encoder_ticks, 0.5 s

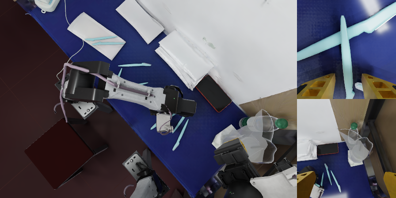R joints -18 74 114 -86 -5 -6, 254 -295 403, 70 -12 -70, -17 -99 0, 94. L joints -51 119 84 -57 0 75, 236 -60 13, -2 3 -100, -81 59 4, 35. Camera 146 -80 812, 10 10 -99, 74 -67 0
1846,2886,3349,1070,1987,1985,94,1464,3399,3002,1394,2051,2901,35

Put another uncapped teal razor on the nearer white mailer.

1846,2886,3349,1070,1987,1985,94,1463,3400,2993,1413,2053,2892,0
